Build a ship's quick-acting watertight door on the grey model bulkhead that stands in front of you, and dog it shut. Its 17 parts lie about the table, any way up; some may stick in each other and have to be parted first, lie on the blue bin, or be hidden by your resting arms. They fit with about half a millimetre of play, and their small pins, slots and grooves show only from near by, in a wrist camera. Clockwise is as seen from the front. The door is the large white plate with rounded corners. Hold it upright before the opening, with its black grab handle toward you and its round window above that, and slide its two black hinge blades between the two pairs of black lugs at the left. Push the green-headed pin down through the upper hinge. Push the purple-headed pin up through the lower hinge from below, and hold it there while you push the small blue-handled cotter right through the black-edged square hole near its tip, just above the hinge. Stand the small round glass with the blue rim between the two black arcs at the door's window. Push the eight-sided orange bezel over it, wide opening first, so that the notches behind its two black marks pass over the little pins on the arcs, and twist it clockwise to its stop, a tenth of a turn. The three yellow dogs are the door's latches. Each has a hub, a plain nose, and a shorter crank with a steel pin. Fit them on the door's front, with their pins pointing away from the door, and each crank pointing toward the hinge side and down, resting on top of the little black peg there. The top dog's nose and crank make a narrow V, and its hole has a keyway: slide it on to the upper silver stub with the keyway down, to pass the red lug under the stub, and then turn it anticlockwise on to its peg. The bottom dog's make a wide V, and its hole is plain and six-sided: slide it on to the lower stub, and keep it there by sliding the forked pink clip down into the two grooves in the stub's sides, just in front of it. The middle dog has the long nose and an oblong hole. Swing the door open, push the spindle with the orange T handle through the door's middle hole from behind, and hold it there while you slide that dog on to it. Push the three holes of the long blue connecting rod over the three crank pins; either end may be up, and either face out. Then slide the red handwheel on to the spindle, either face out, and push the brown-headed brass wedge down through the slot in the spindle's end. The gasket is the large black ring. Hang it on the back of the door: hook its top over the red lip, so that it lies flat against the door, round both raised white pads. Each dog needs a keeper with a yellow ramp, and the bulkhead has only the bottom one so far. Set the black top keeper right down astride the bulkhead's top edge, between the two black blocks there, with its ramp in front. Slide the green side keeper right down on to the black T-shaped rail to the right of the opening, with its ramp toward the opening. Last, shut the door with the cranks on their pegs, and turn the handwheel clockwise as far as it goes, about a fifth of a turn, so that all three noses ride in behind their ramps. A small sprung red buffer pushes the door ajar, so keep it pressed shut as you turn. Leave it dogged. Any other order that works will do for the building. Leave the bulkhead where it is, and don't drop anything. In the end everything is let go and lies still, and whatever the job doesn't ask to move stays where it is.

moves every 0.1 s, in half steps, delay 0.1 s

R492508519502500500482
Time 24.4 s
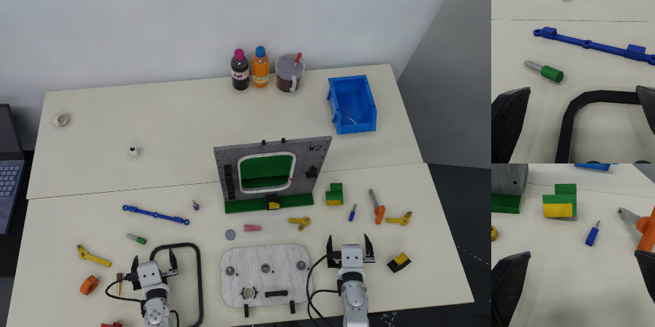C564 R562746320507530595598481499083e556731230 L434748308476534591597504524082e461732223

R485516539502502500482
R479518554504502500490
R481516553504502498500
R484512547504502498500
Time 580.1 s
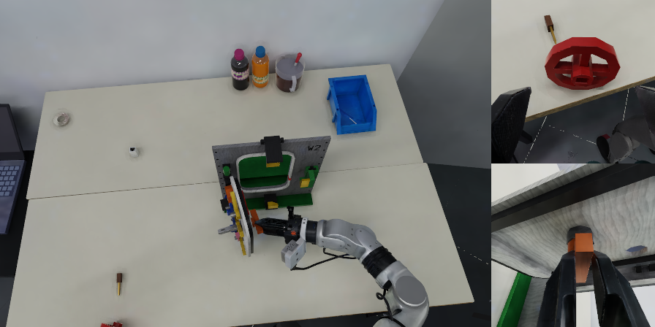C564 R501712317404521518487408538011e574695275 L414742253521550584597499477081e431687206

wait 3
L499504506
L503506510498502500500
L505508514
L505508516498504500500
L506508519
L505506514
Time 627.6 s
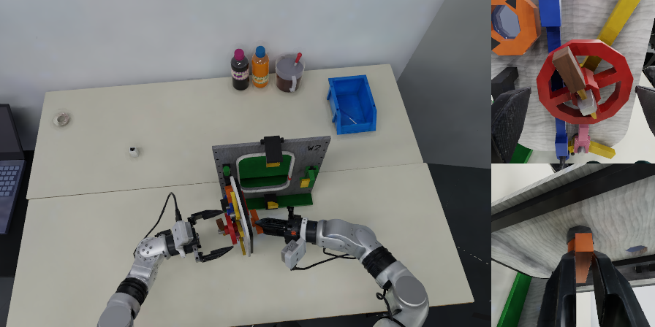C564 R501712317404521518487408538011e574695275 L487712314596498527527501404081e435696260

L510500499
L504502498
L504502496
L504500498
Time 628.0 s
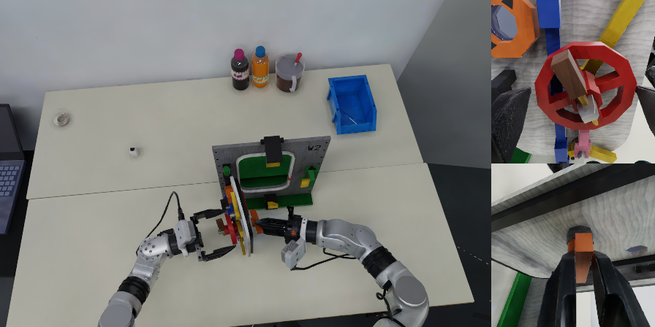C564 R501712317404521518487408538011e574695275 L488712314596499527527501404081e435696261

hold
hold
hold
L502500498500500500479
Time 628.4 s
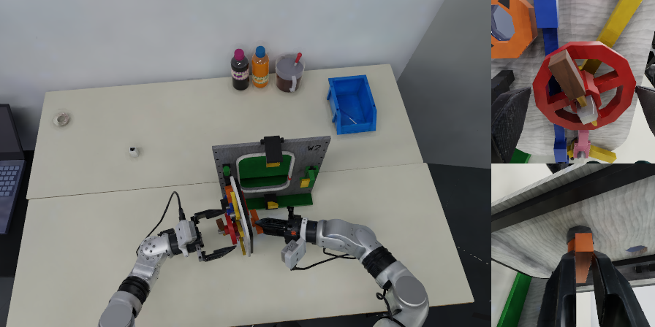C564 R501712317404521518487408538011e574695275 L488712314596499526526502404081e435696261

L500500500500500500479
L500500500500500500488
L500500500500500500488
L500500500500500500488
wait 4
R500500500500500500517
R500500500500500500517
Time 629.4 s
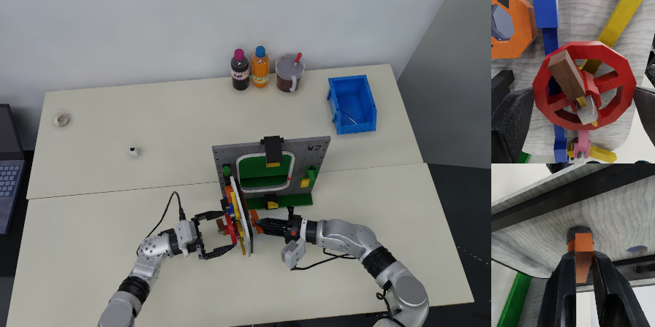C564 R501712317404520518488408538012e574695275 L488712314596499526526502404074e435696261

R500502498500500500512
R502504498
R514502497
R526500496
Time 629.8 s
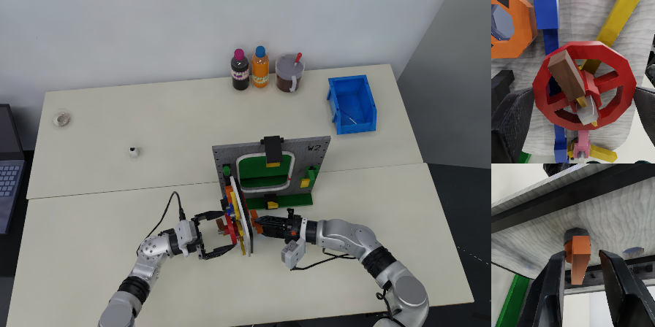C564 R501711316404519518488408537026e575695275 L488712314596499526527502404074e435696261

R531498495
R522500498
R518502498
R518502500
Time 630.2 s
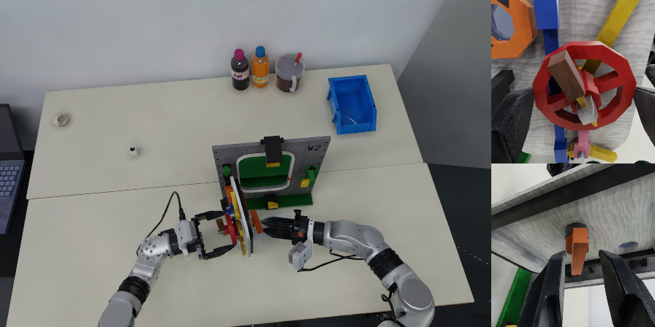C564 R505710315403519517488408537026e577694273 L488712314596499526527502404074e435696261

R520502498
R520500498
R522500500
R518500498
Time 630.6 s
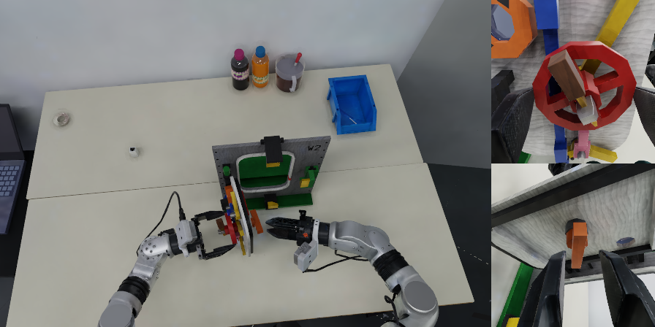C564 R508710315403519518488408537026e578693272 L488712314596499526527502404074e435696261

R514504501
R510506501
R506506503
R504504502
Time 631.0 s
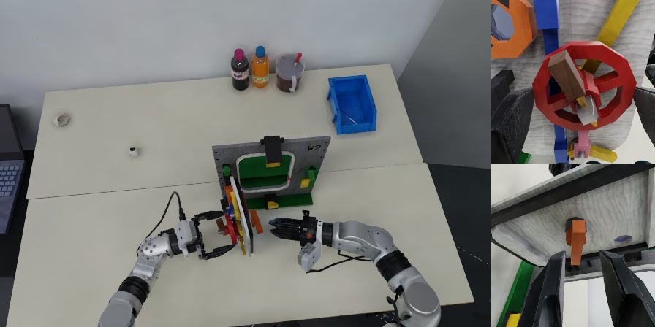C564 R509709315403519517488408537026e578693272 L488712314596499526527502404074e435696261

R504504502
R504504502
R504504502
R504504502
R502502500
R502502500
hold
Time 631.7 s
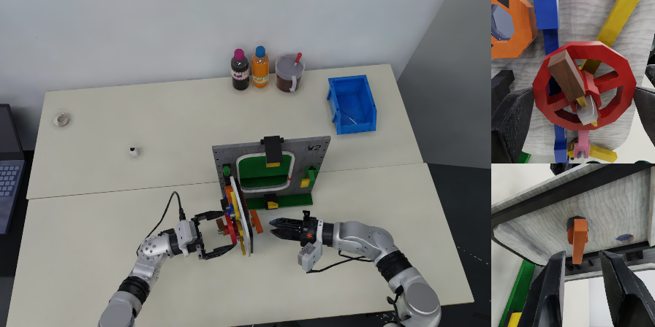C564 R510710315404520518488408537026e578693271 L488712314596499526527502404074e435696261

hold
R518506498490512503500
R540514498479524506500
R547508496475530514500
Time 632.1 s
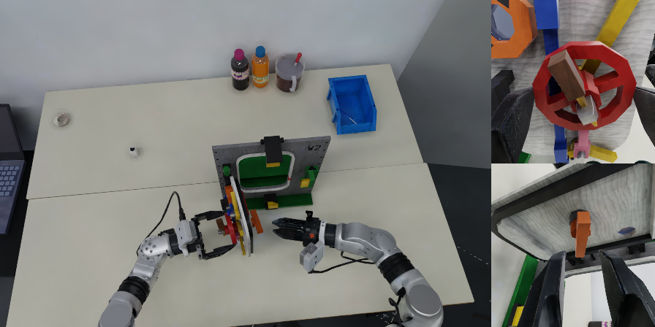C564 R513711315405521522490410541026e580692269 L488712314596499526527502404074e435696261

R541500496476530520500
R539496495476530522500
R541494496476532522500
R541496496476532522500
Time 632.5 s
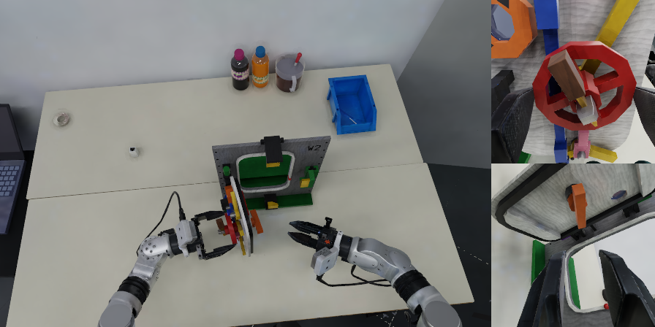C564 R522712315410515540511418556026e586689261 L488712314596499526527502404074e435696261

R541498496476532522500
R541498496476532524500
R545500496476532522500
R545500494474532522500
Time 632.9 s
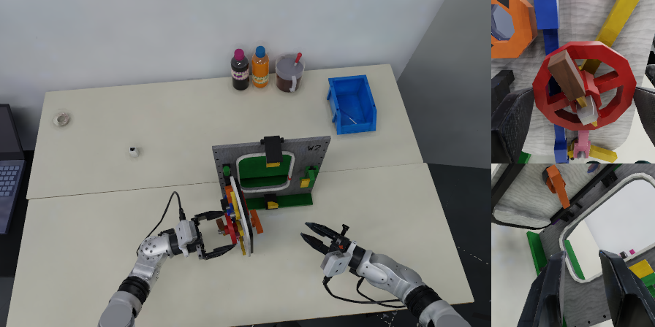C564 R530711314417511554531427562026e588685255 L488712314596499526527502404074e435696261

R545502494474532522500
R545502494474532522500
R545504494474532522500
R545504492474532522500
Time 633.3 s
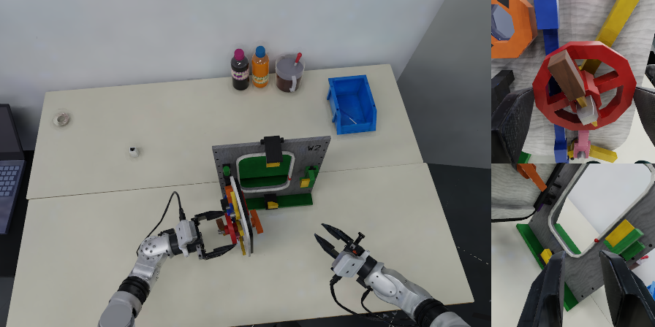C564 R538711314428510569551441563026e589680251 L488712314596499526527502404074e435696261

R545506492474532522500
R547506492474532522500
R547508492472532522500
R549508492472532522500
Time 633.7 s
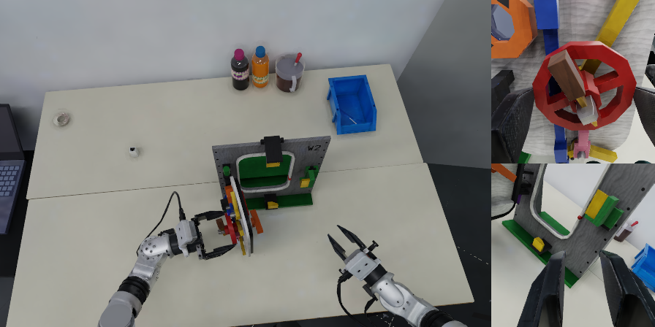C564 R546711313442513580570458558026e589674248 L488712314596499526527502404074e435696261

R549510490472532522500
R549512490472532522500
R547514490472532522500
R531512491481520514500
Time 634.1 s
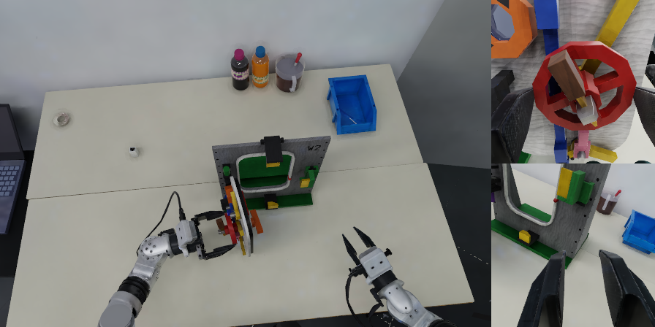C564 R556711312458519589586478545026e588669245 L488712314596499526527502404074e435696261

R529512491481518512500
R527512490481518512500
R531514491481520512500
R519514490485512509500
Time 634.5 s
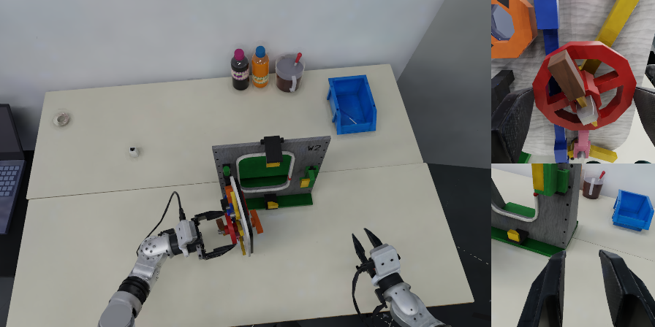C564 R560711312466523591592487538026e587666244 L488712314596499527527502404074e435696261

R517514489488510505500
R517512489488510505500
R519514490486512505500
R521514490485512507500
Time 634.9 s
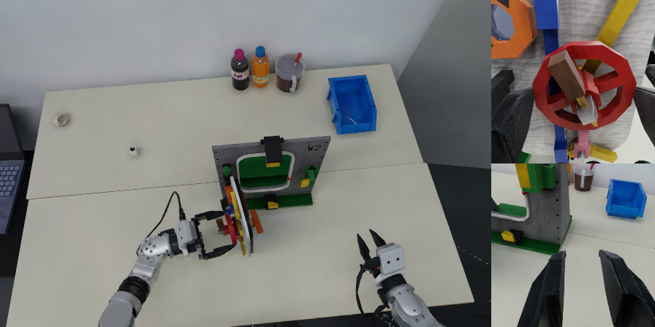C564 R563711312471527592595493532026e586664244 L488712314596499527527502404074e435696261

R521514490485512507500
R517514491488510505500
R511512493492504501500
R505512492
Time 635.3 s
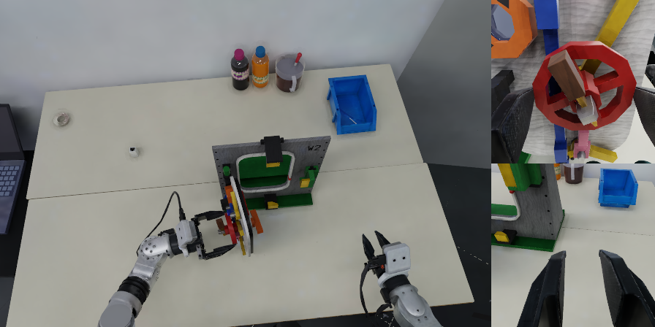C564 R566712311476531592597500525026e585662243 L488712314596499527527502404074e435696261

R503510492
R505510492
R503508492
R503506494
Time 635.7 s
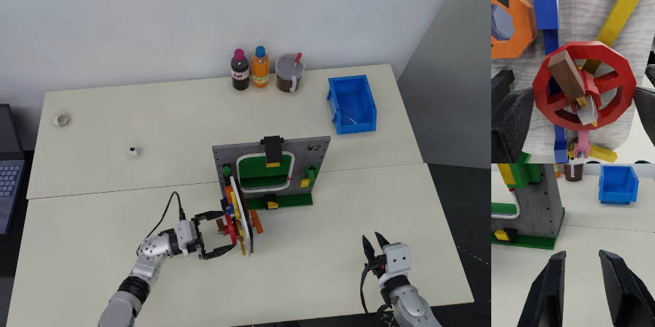C564 R566712311476532592597500525026e585662243 L488712314596499527527502404074e435696261

R500504496
hold
hold
hold
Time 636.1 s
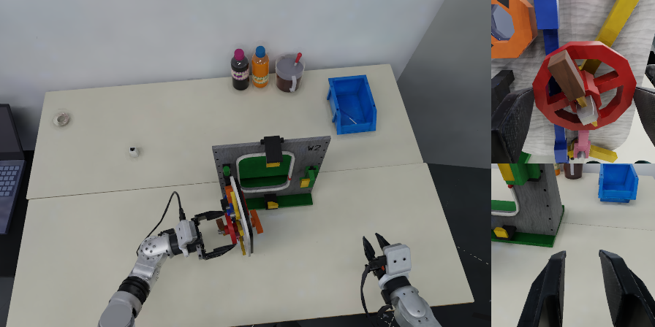C564 R566713310476533592597500525026e585662243 L488712314596499527527502404074e435696261

hold
L514498501494486497490
L528498504490472495490
L540498506487462493490
L541500508487458493490
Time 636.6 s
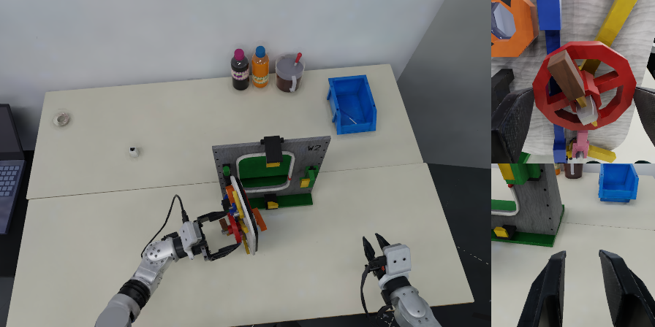C564 R566713310476533591597500525026e585662243 L491712315593499536536499407074e434695259

L541500510487458493490
L539498511489456493490
L537500513489456491490
L537500517491456491490
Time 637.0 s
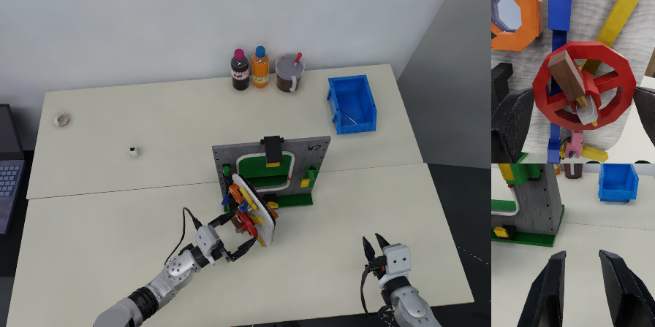C564 R566713310476533591597500525026e585662243 L498712317580499560559489420074e433695259

L534498521495456493490
L532498523496456498490
L530498525500456500490
L528498529500454502490e549540532
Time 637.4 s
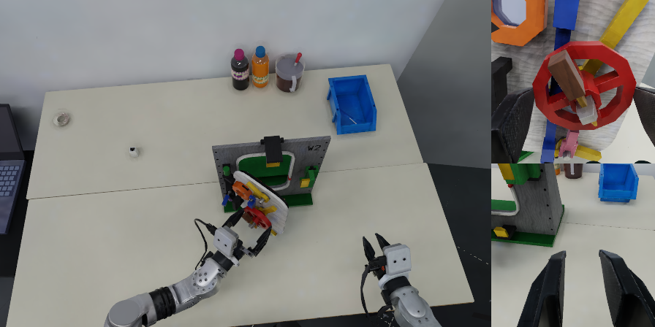C564 R566713310476533591597500525026e585662243 L505712322561500580578483440074e439700264

L523498530502454502490e557540531
L521496534502454502490
L519498536502456502490
L519498538502456502490
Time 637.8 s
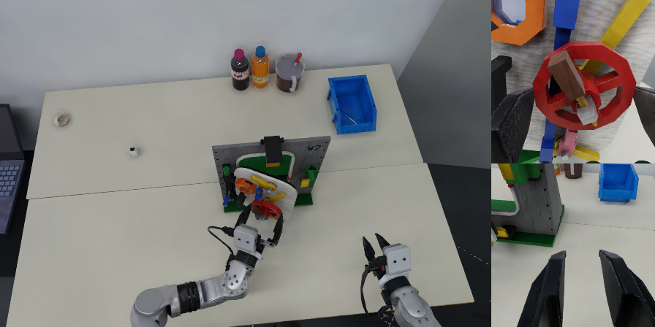C564 R566713310476533591597500525026e585662243 L510712328532500595593482468074e451706270

L510498525504472502490
L504498524504472504490
L510496521502476504490
L508496525502472502490
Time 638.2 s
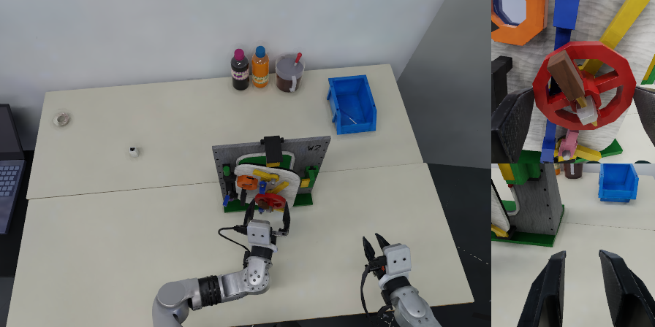C564 R566713310476533591597500525026e585662243 L512712332516500599597483484074e459708273

L507498517502484502490
L499498514502484502490
L505496512502486502490
L503496516502482502490
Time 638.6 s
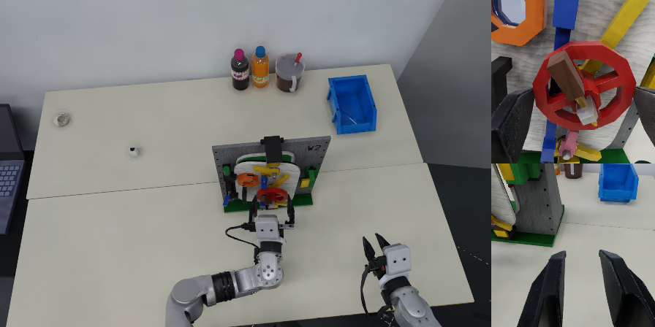C564 R566713310476533591597500525026e585662243 L513712336503501600599483497074e467709275

L503496516502482502490e537512495
L503496516502484502490e537512493
L501496512504488502490
L499496506504494504490
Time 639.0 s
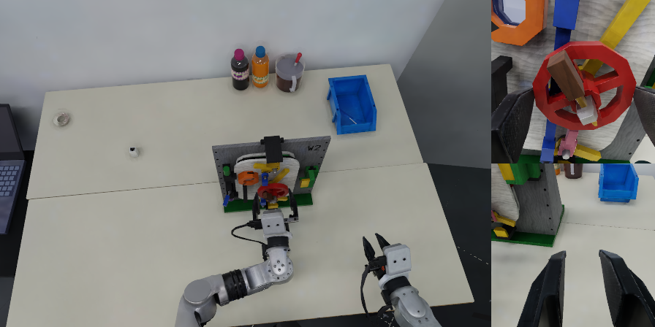C564 R566713310476533591597500525026e585662243 L513712338494501600598483506074e473710274

L502496500
L504496498
L504496498
L504496498
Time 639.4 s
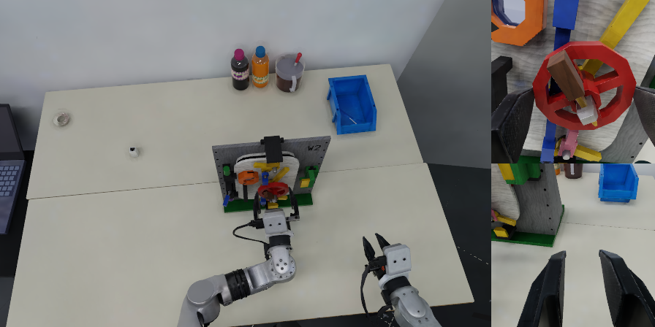C564 R566713310476533591597500525026e585662243 L513712339492501600598484508074e474711274

L504496498
L504496498
L504496498
L504498498
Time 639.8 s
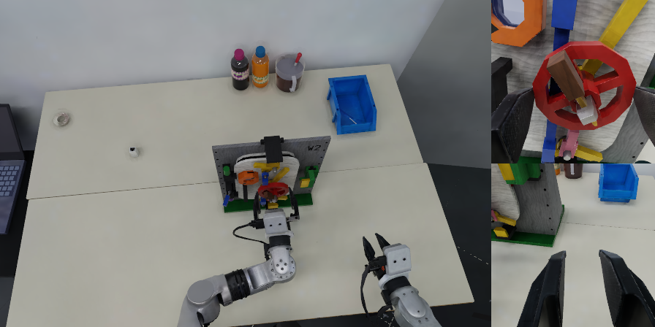C564 R566713310476533591597500525026e585662243 L513712339492500600599485508074e474710274

L504498500
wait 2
L500498502499498514490
L500500502497498532490
L500500500496498544490
L500502500496500546490
L500502500496500548490
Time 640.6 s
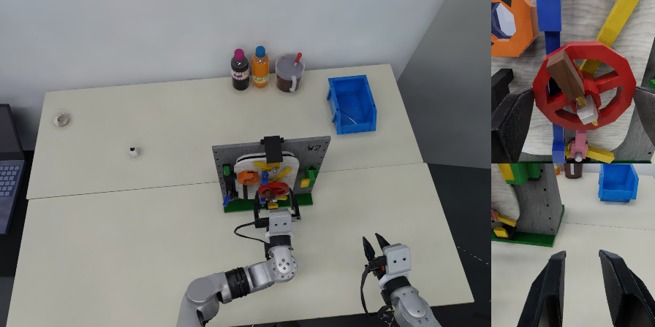C564 R566713310476533591597500525026e585662243 L513712339492499600600503508074e474708275

L500500500496500548490
L500500500496498548490e502492504
L500500500496498548490e504494502
L496500502498498548490
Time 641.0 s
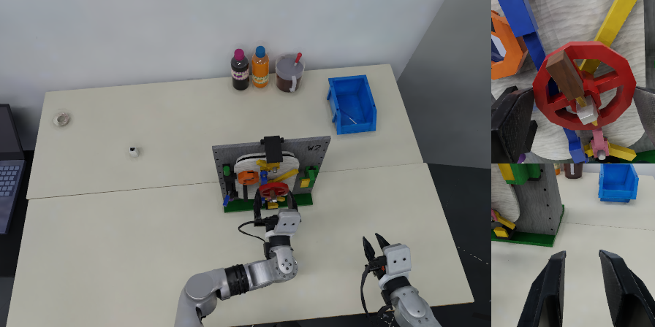C564 R566713310476533591597500525026e585662243 L513712339492499600595530508074e474705277

L498500500496500548490
L498500502496498550490
L498500502496498550490
L496500502496498548490
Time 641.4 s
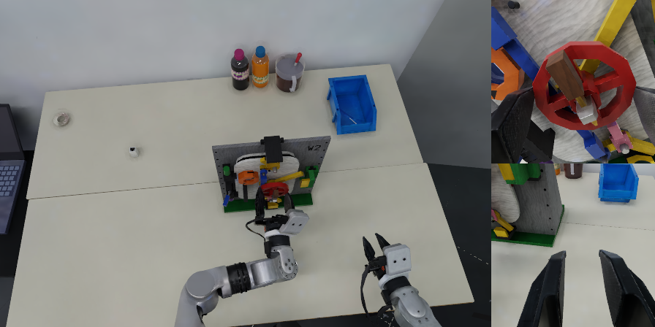C564 R566713310476533591597500525026e585662243 L513713339493499600582556506074e475703278

L498502502496498548490e514492501
L500502502496498548490e516494501
L493498505498496550490
L496500504496496550490
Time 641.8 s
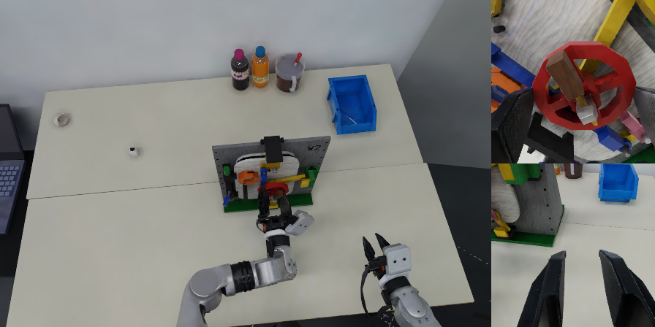C564 R566713310476533591597500525026e585662243 L513713339492499600561579505074e477700279

L498500502496498548490
L496502502496498548490
L498502500496498548490
L498502500497498532490
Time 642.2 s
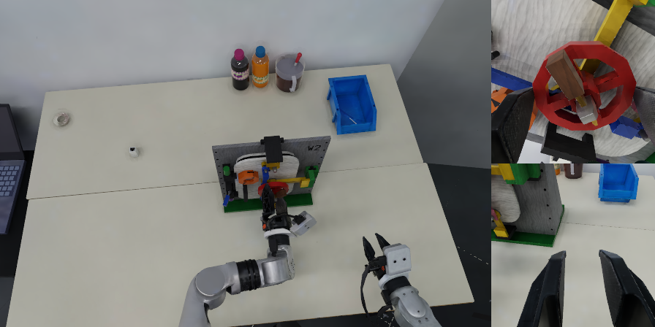C564 R566713310476533591597500525026e585662243 L514713339493499600540591504074e479698279

L494504501496498520490e506504499
L496504500497498512490e502508498
L494500501499498510490
L496502502499498508490
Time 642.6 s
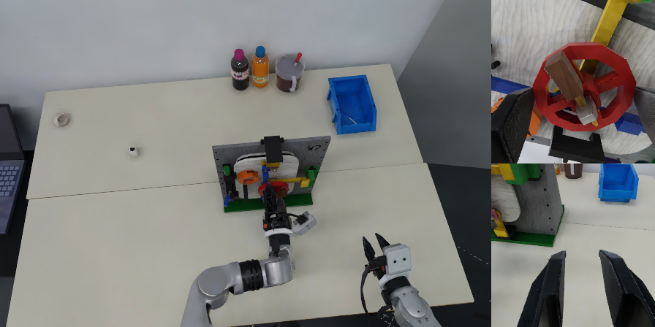C564 R566713310476533591597500525026e585662243 L514712339492500600533594503073e481697279

L496504500499500508490
L496502500501498508490
L496502500501498506490
L494504501499498506490
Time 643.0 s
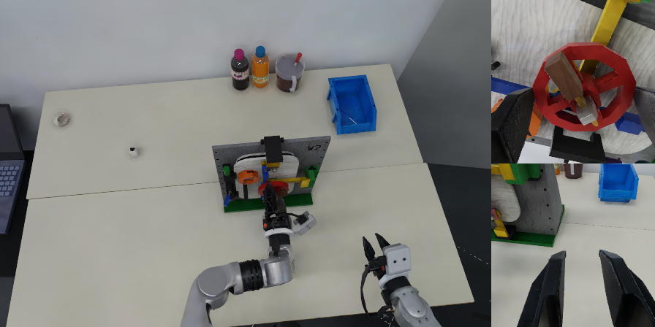C564 R566713310476533591597500525026e585662243 L514712339493500600533594503073e481697279

L496504500499498506490
L496504500499500506490
L494504501499498506490
L498506500499500506490
L496504500499498506490
L498504500499498506490
L496506500499498506490
L498502500500500504514
L500500500500500500510
L500500500500500500506
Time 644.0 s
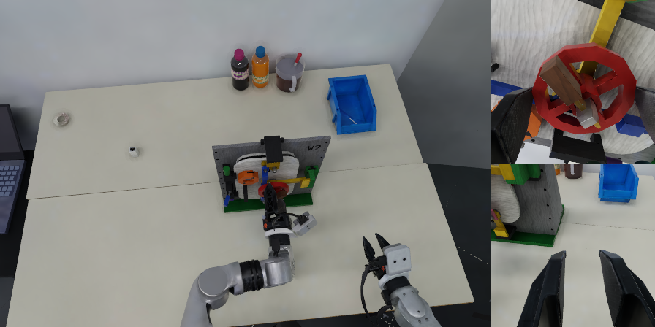C564 R566713310476533591597500525026e585662243 L514713339493500600532595502078e481697279

hold
L483504492
L467510485
L458516478
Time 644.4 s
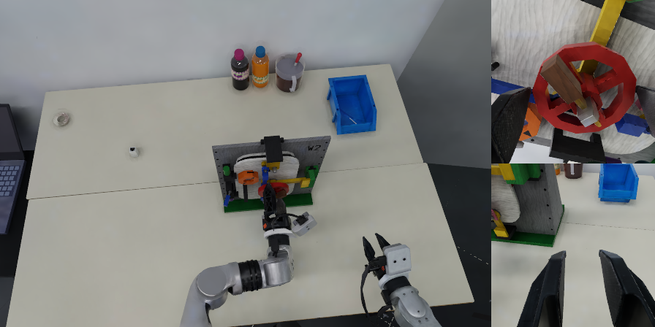C564 R566713310476533591597500525026e585662243 L512713339493499600533594503081e478698279

L460520476
L476514482e473528492
L477512484e477530490
L473504488
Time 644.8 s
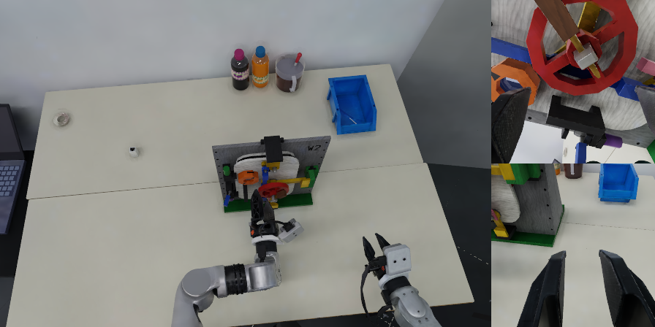C564 R566713310476533591597500525026e585662243 L506716336493501600533595501081e472701279

L473502488
L483504490
L487504491
L485506493
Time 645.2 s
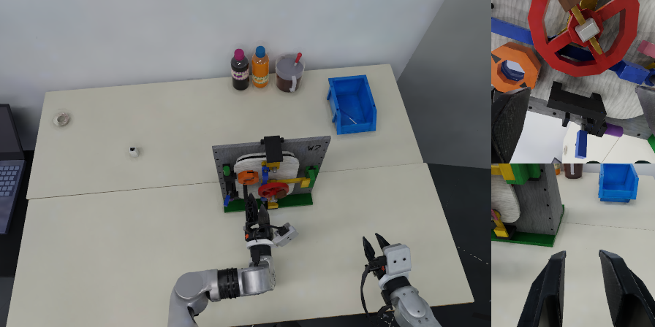C564 R566713310476533591597500525026e585662243 L503716334494500600533594502081e468704277

L481508492e485522489
L481508490e485524487
L481504492
L482500494
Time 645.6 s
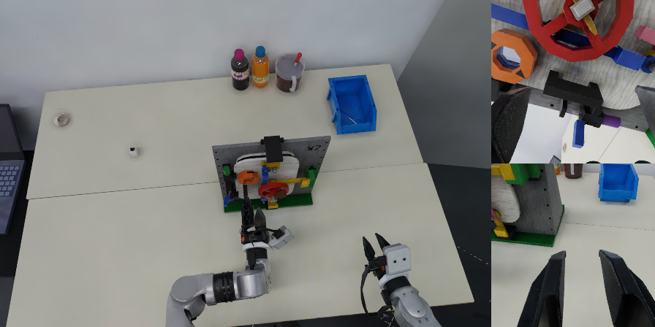C564 R566713310476533591597500525026e585662243 L500717332493500600533594502081e466707276

L488502495
L494504495
L496502498
L496504498
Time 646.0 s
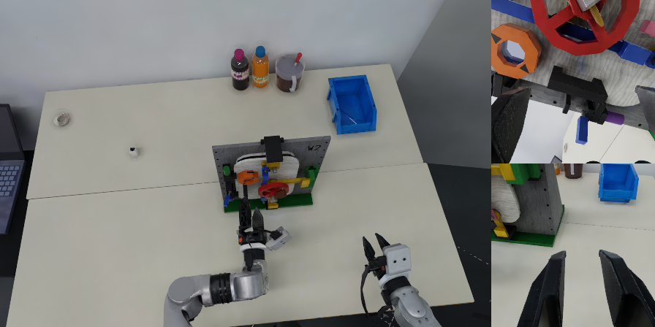C564 R566713310476533591597500525026e585662243 L500717332494500600533594502081e465707275

L496504498
L496502498
L496502500
hold
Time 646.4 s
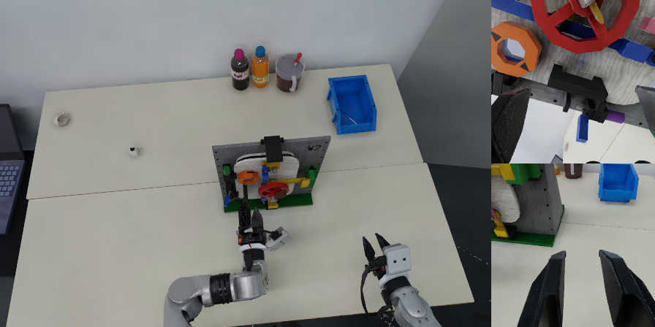C564 R566713310476533591597500525026e585662243 L499717332493500600532595502081e465707275

hold
hold
hold
hold
